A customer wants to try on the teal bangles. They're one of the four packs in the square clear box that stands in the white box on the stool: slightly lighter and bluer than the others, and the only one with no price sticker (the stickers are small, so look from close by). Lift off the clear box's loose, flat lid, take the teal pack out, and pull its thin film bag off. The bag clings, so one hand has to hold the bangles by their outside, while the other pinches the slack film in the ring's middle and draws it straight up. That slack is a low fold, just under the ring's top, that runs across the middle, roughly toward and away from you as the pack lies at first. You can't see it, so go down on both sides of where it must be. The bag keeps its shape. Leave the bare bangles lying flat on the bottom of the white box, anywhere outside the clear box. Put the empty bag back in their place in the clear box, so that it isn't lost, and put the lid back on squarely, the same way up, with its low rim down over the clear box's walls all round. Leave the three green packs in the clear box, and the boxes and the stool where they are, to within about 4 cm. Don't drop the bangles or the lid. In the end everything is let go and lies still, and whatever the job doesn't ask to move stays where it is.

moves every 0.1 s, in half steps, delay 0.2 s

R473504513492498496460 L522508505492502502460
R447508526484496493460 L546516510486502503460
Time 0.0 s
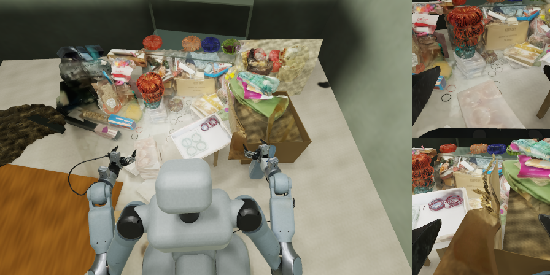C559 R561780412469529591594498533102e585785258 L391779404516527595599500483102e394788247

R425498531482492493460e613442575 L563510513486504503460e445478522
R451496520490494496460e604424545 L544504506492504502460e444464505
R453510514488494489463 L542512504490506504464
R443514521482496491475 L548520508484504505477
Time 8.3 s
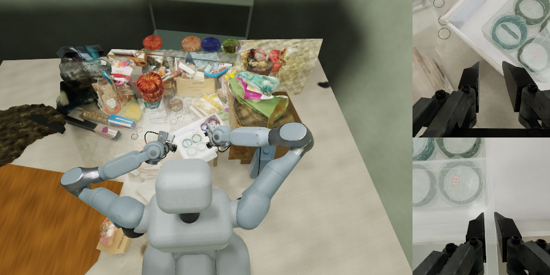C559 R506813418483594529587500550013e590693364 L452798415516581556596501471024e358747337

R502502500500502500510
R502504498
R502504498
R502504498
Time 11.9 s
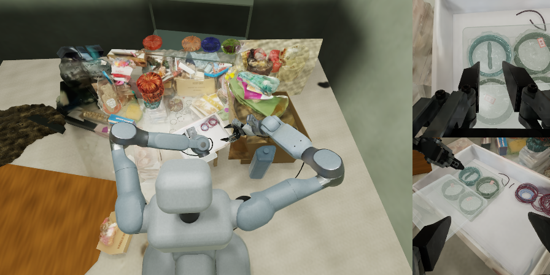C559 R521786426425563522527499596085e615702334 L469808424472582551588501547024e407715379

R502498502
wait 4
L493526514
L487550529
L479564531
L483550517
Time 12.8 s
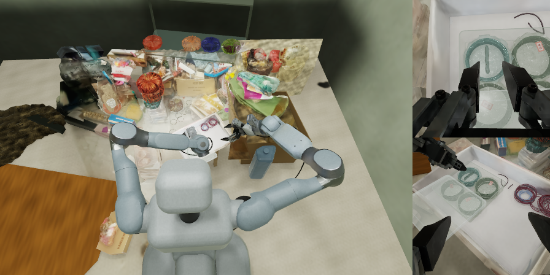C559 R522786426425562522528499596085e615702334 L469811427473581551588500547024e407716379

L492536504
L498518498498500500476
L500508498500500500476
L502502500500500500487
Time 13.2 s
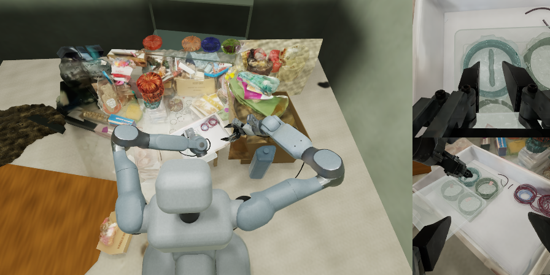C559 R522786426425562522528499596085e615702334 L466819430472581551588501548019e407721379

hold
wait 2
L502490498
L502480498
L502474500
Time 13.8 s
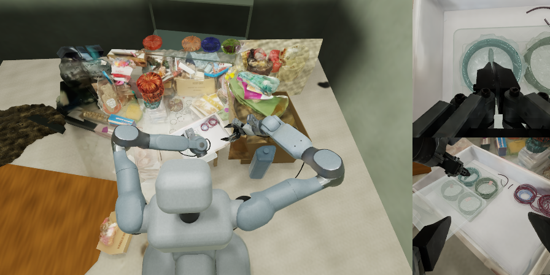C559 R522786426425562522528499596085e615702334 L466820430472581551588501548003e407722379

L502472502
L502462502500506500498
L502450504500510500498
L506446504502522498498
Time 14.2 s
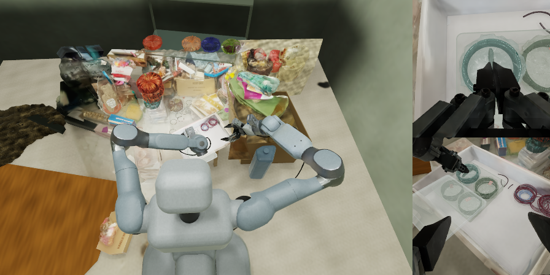C559 R522786426425562522528499596085e615702334 L467815430472582550588501547003e406719379

L510446502502534498498
L520456501502538500498
L534462502502536500498
L544478500500536498498
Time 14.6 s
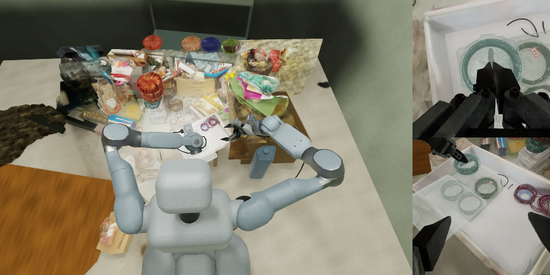C559 R522786426425562522528499596085e615702334 L468806431482582554595501530003e400714376

L546486504502536498498
R474514503 L546492504502536500498
R448530506 L546496502500536500498
R438538497 L540498504500532500498
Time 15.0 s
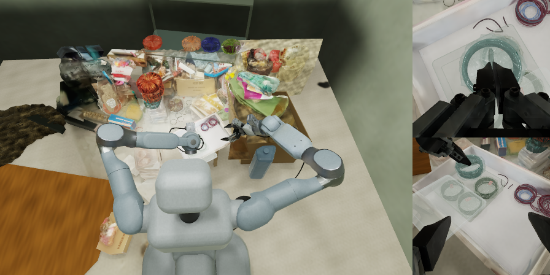C559 R521786427425562523528498596085e615702335 L478803431498582558600501503003e396711374

R448534496 L532496503500526500498
R458526496e489512530 L524496505502522500498e490510498
R474516495e495514514 L510496506502512500498e490512498
R478514495 L510500500500508500498
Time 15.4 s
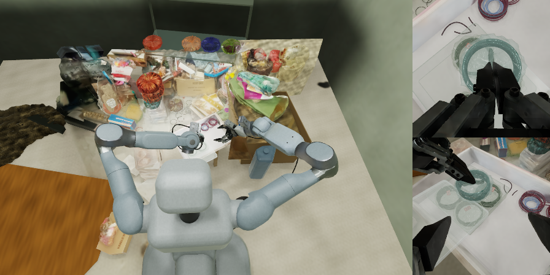C559 R511791428425562523528498596085e611701343 L487802432511582557598501480003e395710373

R478516499 L516496503500512500498
R478516497 L516496503500512498498
R482512497 L512496505500508498498
R484510497 L508496504500506500498
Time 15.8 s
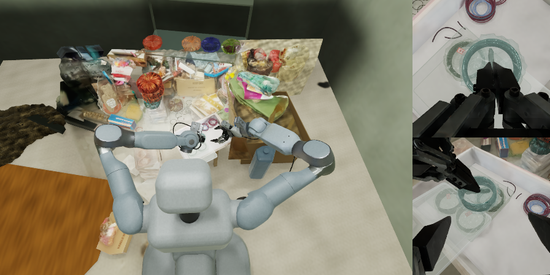C559 R507794428425562523528498596085e610702346 L490803432516582555596501471003e394711373

R484510497 L508496506502506500498
R484510497 L510496504502508500498
R484510497 L510498502500508500498
R488508495 L504496504
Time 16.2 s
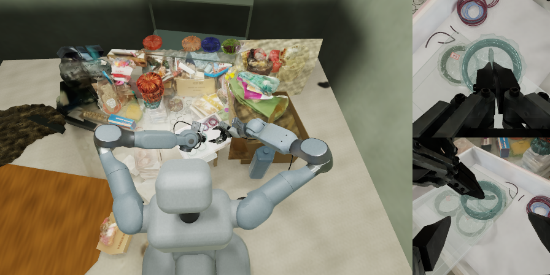C559 R504795429425562523528498596085e608703348 L492803432519582554594501466003e394711373

R494504496 L500496506
R496502496 L500496504
R496502496 L500496502
R496502496
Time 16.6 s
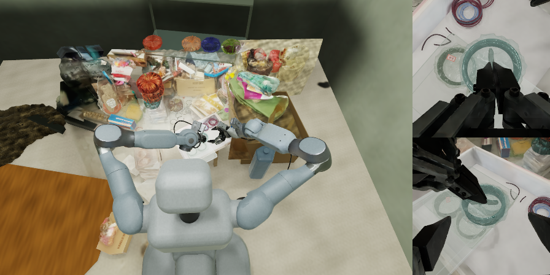C559 R503796429425562523528498596085e608703349 L493802432520582553593500464003e394711373

R496502496
R496502498
R498502498
hold
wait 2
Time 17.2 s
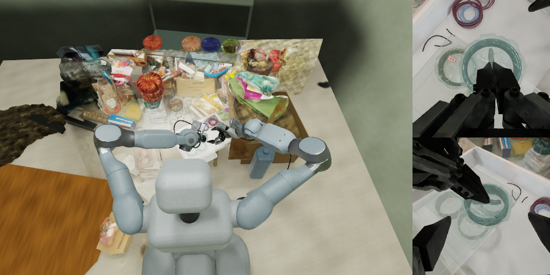C559 R502796428425562522527499596085e607703350 L493802433520582554593500464003e394711373

hold
R480518505
R459536512
R449542512
R455538514
R471526511
R490510506500500500466e498516508
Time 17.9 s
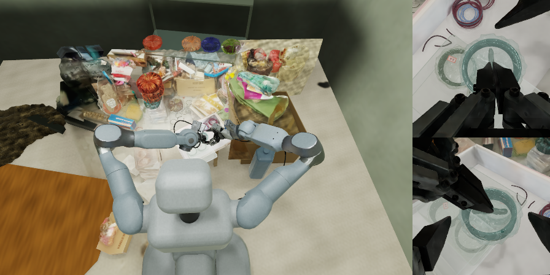C559 R494803430425562522527499596085e602704356 L493802432520582554593501464003e394711373

R500500504500500500466e504512498
R502498504500500500475
R500500502500500500488
R500500502500500500488
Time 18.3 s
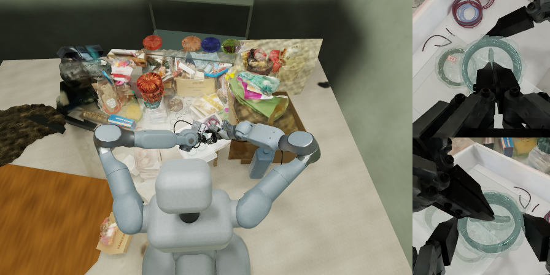C559 R492805431425562522527499596063e601706359 L493802432520582554593501464003e394711373

R500500502500500500488
L500488502
L500476502
L502468502
L502470500
L500480498
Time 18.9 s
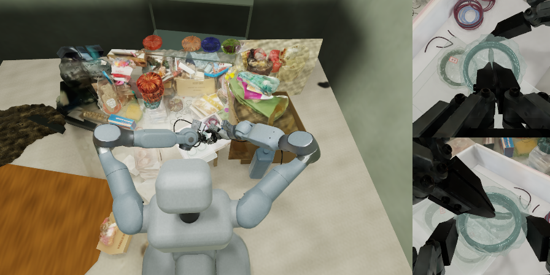C559 R492805431425562522527499596063e601707360 L493799433520582554593501464003e394710372

L498484498
L498484498
L500484498
L500484498e496504498
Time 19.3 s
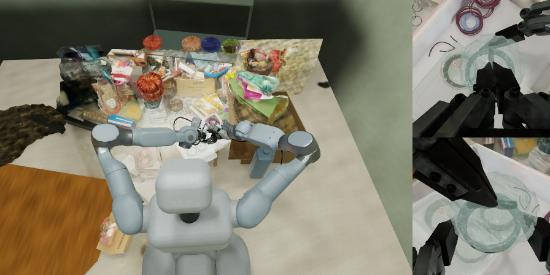C559 R492805431425562522527499596063e601707360 L493795433520582554593501464003e393708372

L500488498e494506500
L502496496
L500502496
L500504496
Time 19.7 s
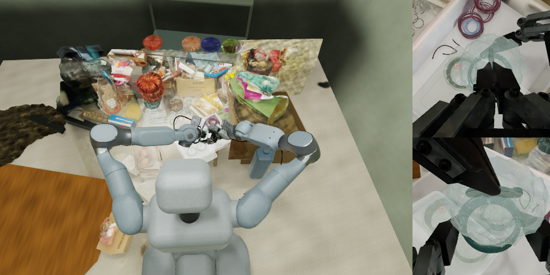C559 R492805431425562522527499596063e601707360 L493792433520581554593501464003e393707371

L500504496
L500504496
L500502496
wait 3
R525500519500514500490
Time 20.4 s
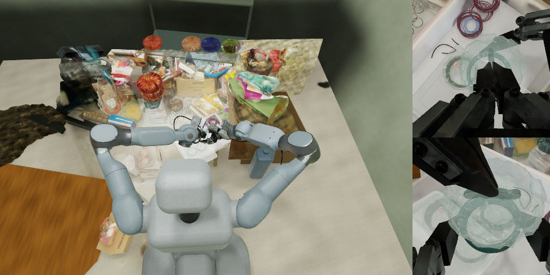C559 R492805431425562522527499596063e601707359 L493792433520582554593501464003e393707371

R548500538500530500490
R541498526500522500490
R529498517500516500490 L470506499
R535502528500522500490 L440510497
R541504530500524502490e523522477 L428514497
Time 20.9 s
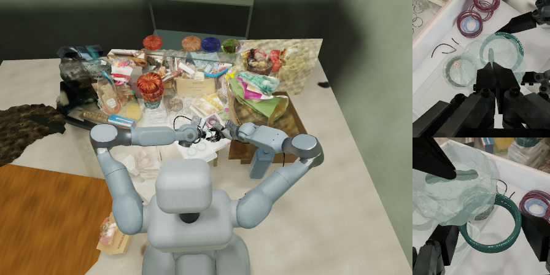C559 R499806437429563533542499591063e604708356 L492792433521582554593500464003e391708371

R533518521500524502490e519528483 L432518495
R525532519500524500490 L432520495e442524461
R519538513500522500490 L432522495e446526462
R512542509500524502490 L456542494
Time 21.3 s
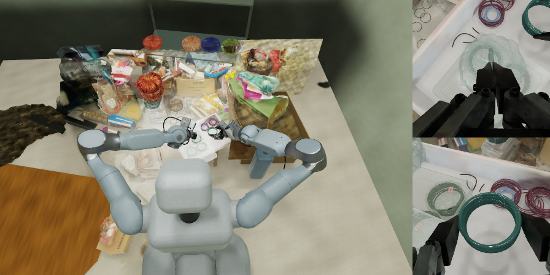C559 R508809444437562546558498582063e607711353 L478795432520582554593501464003e381710364

R502550500500524502490 L472560497
R494552494498520502490 L476572493
R492536492498510502490e498532508 L484572495
R492522496e502526502 L494574498
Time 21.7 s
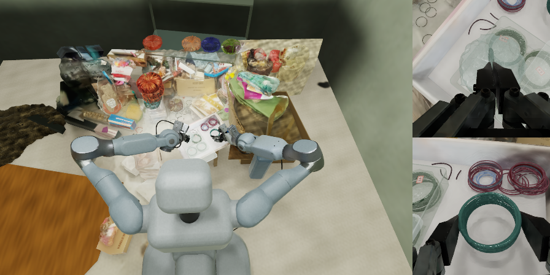C559 R511818447446562557572498570063e607716355 L470803432521581554593501463003e374716360

R496514500 L498576498e506550508
R500506502 L498558498e504544506
L500538500
R500500500500500500520 L504512506502500500514
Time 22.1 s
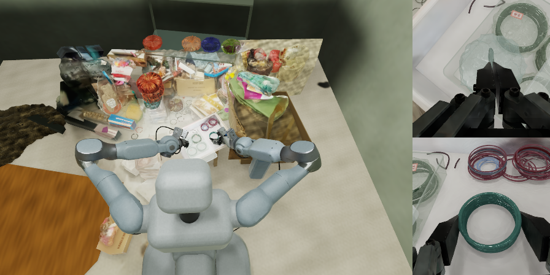C559 R511823446447562558574499568063e606720356 L468817431520582554593501463003e374723360

R500500500500500500520 L502504502502500500514
R500500502500500500516 L502502502500500500510
R498498502500500500505 L500502500
hold
